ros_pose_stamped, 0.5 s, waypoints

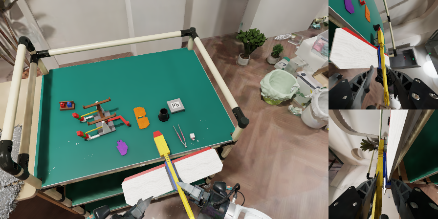R 366 -92 53, 71 71 -3, 4 -9 -99, 33. L 323 21 93, 53 -81 -27, -6 -35 93, 40. Camera 183 14 767, 56 -15 -82, -24 -97 1
right_pose: {position: {x: 0.3657, y: -0.0920, z: 0.0531}, orientation: {x: -0.676, y: 0.244, z: -0.296, w: 0.629}}
right_gripper: {position: 0.0330}
left_pose: {position: {x: 0.3227, y: 0.0210, z: 0.0933}, orientation: {x: 0.786, y: 0.131, z: 0.242, w: 0.554}}
left_gripper: {position: 0.0399}

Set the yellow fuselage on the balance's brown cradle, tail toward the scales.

right_pose: {position: {x: 0.3655, y: -0.0918, z: 0.0529}, orientation: {x: -0.676, y: 0.243, z: -0.296, w: 0.629}}
right_gripper: {position: 0.0000}
left_pose: {position: {x: 0.2494, y: -0.0578, z: 0.0533}, orientation: {x: 0.641, y: 0.191, z: 0.192, w: 0.718}}
left_gripper: {position: 0.0342}
